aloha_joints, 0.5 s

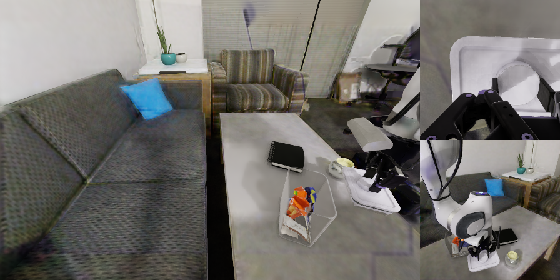R joints -9 61 2 -111 -10 171 122, 527 -47 126, -2 0 -100, 85 -53 -2, 50. Camera 274 480 508, 82 -14 -55, -18 -98 -1
[-0.148, 1.063, 0.031, -1.930, -0.168, 2.986, 2.127, 0.56]

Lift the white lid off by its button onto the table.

[-0.147, 1.227, 0.025, -1.783, -0.180, 3.016, 2.107, 0.11]
